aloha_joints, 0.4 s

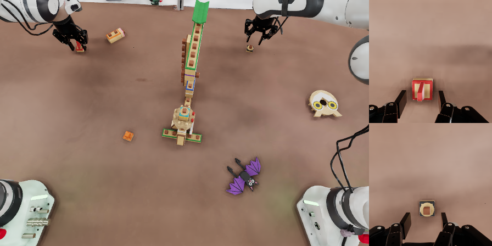R joints 14 51 0 -75 1 125 29, 721 -339 62, 0 0 -100, -26 -97 0, 52. L joints -13 43 10 -94 -9 136 -1, 676 487 23, -2 0 -100, 3 -100 0, 53. Camera 5 1 790, 37 -2 -93, 2 -100 3
[-0.230, 0.754, 0.167, -1.649, -0.154, 2.373, -0.022, 0.58, 0.242, 0.882, -0.007, -1.301, 0.017, 2.183, 0.509, 0.58]

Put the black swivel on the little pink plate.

[-0.222, 0.783, 0.162, -1.625, -0.158, 2.398, -0.016, 0.59, 0.242, 0.882, -0.007, -1.301, 0.017, 2.183, 0.509, 0.58]
